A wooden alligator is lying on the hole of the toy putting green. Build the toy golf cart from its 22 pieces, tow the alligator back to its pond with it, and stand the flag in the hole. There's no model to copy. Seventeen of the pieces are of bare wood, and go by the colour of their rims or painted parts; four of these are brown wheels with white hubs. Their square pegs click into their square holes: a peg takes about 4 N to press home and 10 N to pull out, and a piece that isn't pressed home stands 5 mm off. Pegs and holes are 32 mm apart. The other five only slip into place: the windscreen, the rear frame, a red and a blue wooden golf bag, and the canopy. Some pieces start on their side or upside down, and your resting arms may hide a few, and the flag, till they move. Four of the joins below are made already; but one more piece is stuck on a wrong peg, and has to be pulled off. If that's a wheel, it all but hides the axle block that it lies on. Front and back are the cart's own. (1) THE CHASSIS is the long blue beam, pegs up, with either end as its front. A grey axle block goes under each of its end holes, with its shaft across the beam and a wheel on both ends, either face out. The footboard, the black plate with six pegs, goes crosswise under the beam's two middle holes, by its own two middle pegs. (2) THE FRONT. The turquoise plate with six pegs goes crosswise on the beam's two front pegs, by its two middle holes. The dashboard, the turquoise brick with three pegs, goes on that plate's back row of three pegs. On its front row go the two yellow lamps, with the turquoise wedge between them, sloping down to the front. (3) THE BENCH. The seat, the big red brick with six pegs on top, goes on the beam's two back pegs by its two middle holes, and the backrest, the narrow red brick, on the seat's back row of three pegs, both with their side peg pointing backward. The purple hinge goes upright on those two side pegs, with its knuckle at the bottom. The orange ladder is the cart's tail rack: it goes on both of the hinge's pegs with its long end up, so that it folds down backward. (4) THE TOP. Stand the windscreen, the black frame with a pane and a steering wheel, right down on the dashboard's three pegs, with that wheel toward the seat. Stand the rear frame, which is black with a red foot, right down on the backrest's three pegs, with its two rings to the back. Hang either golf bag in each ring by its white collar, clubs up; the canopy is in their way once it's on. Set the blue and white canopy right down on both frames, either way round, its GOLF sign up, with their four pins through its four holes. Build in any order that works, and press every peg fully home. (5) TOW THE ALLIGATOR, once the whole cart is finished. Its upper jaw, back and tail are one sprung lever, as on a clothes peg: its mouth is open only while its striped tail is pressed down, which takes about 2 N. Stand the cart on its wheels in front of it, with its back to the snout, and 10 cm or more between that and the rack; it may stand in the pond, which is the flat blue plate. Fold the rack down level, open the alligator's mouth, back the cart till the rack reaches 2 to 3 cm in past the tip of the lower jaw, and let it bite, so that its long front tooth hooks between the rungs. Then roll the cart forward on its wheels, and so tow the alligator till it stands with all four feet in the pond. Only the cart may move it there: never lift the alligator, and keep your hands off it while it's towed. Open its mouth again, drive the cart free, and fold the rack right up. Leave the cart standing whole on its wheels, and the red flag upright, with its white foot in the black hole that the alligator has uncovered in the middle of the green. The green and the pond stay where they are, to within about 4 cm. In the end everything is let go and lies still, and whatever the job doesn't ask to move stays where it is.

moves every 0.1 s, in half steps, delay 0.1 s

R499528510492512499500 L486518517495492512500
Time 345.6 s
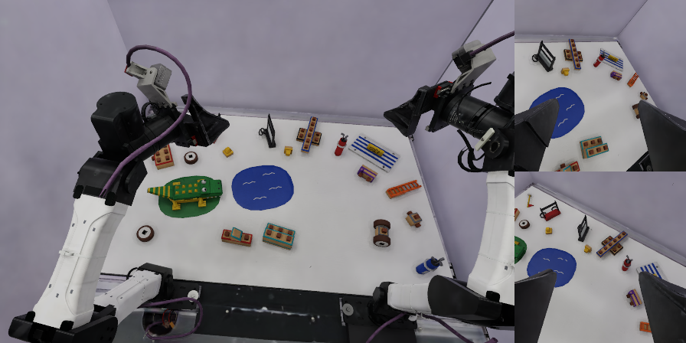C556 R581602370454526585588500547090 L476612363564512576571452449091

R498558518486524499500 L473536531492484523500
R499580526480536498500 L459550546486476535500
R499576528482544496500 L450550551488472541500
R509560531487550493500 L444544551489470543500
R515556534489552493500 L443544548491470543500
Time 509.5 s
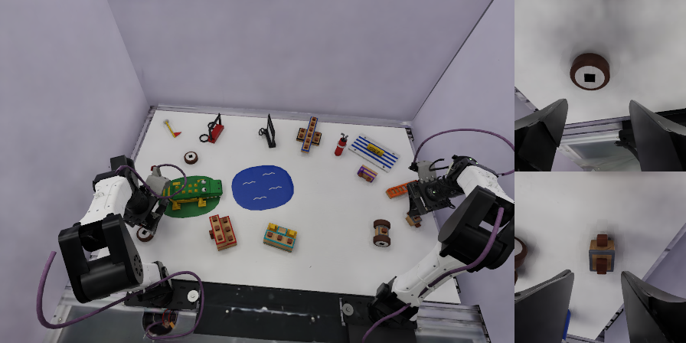C556 R636705355491597523596502528051 L414705339502599510593502463071

L490518517503508494500
L496518516503508494500
L501516514503508494500
L503514514503506494500
L503514514501506494500
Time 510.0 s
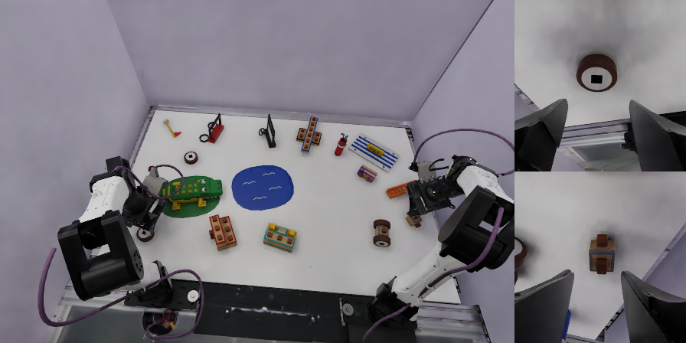C556 R636705355491597523596502528051 L413706339502599511593502462071

L503512514503504494500
L503512512503504494500
L501506510
L499502506
hold
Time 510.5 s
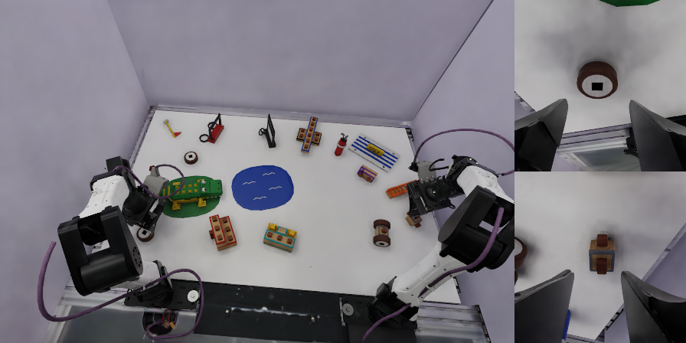C556 R636705355491597523596502528051 L413707341505599512592501460071

hold
hold
hold
R504520498500498496500 L498516496
R507538495 L497528494
R509548493503498494500 L497538494
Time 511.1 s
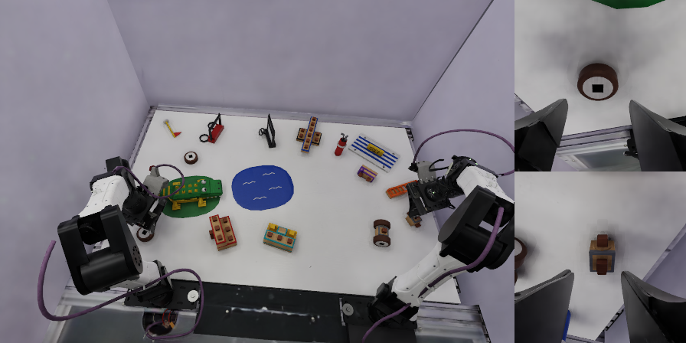C556 R636708354491597523596503528051 L413709341505599512592500460071

R512536499503498494500 L496530498
R515530506505496492500 L496524504
R517524510505496492500 L495518506
R513528507503496494500 L496518504
R512530505 L498518502
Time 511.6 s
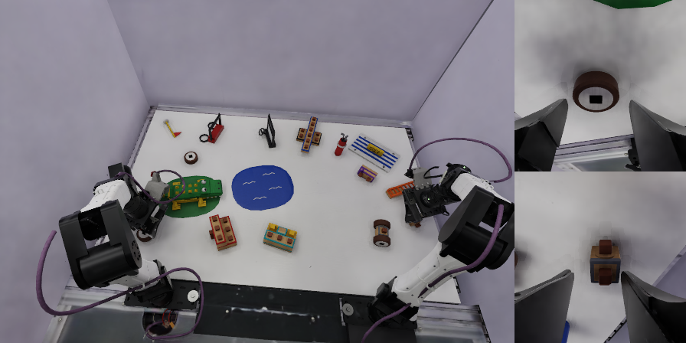C556 R636713353493597525596501527051 L413714340505599511592500460071

R512530503 L498516502
R510534501 L498516500
R508536499 L498516500
R508534499 L498512500
R506530499496496500500 L498508500
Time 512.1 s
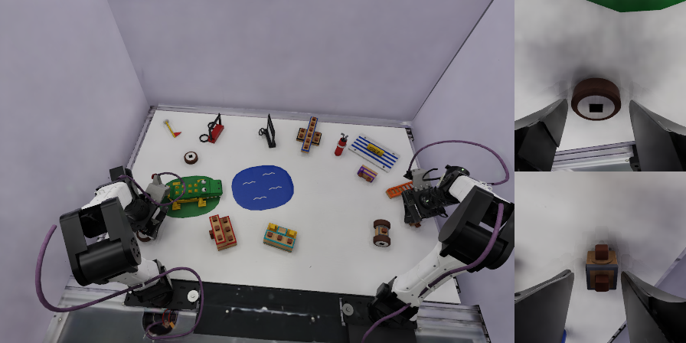C556 R636715354494596526596499527051 L412717340505599511592500460071

R506526499496496500500 L498504502
R504522498496496500500
R504522496496496500500
R504522496494496501500
R502520496494496501500
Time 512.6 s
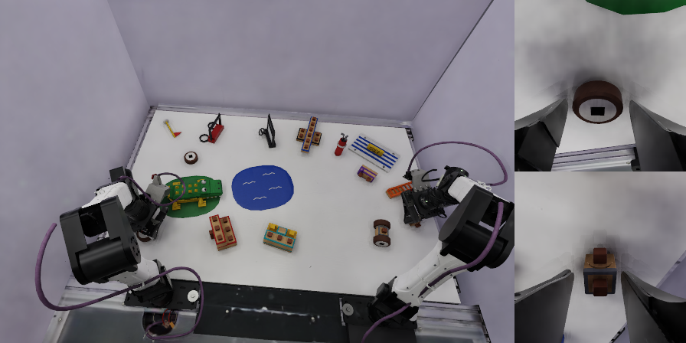C556 R637717354494596526596499528051 L412717340505599512592500460071

R502512498
hold
R504494504
R504494504
R504494504
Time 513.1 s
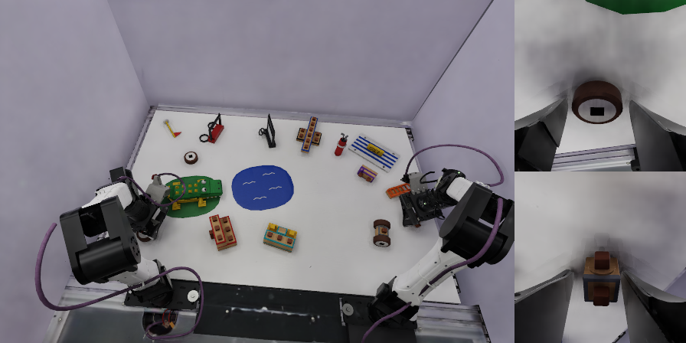C556 R637719353493597523596500529051 L412717340505599512592500460071

R502494504
R502494504
R502494504
R502494504
R502494504
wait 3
